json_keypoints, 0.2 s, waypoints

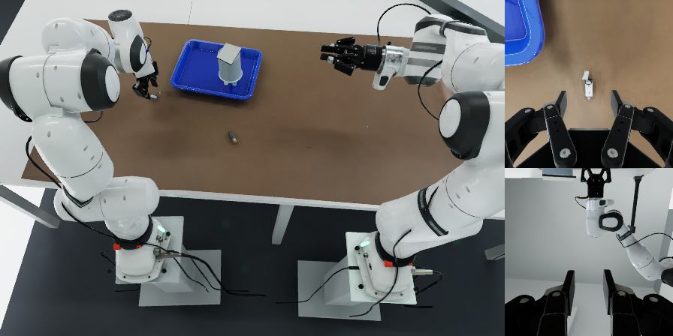R 495 -154 309, 9 100 0, -100 9 -1, 30. L 518 453 44, 0 -1 -100, -97 26 0, 60. Camera -293 27 1073, 44 2 -90, 6 -100 1
{"right": {"points": [484.6, -273.5, 309.2, 520.1, -156.1, 309.2, 469.9, -151.7, 308.9]}, "left": {"points": [517.5, 453.9, 164.5, 479.1, 463.5, 44.3, 556.7, 442.9, 44.7]}}

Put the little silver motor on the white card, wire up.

{"right": {"points": [485.5, -273.6, 308.7, 520.1, -156.0, 308.9, 469.9, -152.0, 308.8]}, "left": {"points": [519.0, 454.2, 141.2, 480.0, 463.9, 21.1, 557.9, 443.9, 21.2]}}
